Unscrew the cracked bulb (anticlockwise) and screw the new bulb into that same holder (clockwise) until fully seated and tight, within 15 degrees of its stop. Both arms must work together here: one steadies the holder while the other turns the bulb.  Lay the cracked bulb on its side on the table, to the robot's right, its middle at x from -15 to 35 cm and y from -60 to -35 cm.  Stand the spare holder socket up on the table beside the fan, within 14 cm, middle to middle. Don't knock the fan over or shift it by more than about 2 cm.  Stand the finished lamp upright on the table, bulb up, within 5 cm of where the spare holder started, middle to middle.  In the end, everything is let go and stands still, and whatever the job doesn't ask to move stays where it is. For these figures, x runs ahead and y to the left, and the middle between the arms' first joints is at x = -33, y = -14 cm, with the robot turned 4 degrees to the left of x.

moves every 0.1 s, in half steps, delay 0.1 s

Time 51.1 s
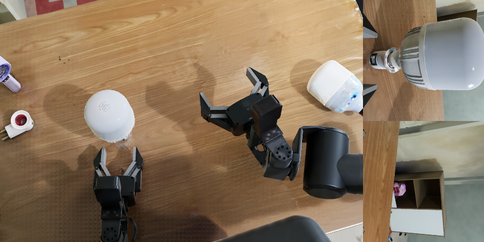C576 R519723329451518585587505549106e626689262 L466753296498537593600500502064e449704165

hold
hold
hold
hold
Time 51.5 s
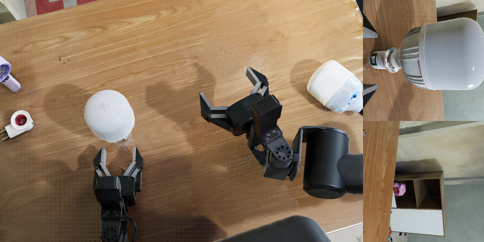C576 R519723329451518585587505549106e626689262 L466753296498537593600500502064e449704165

done
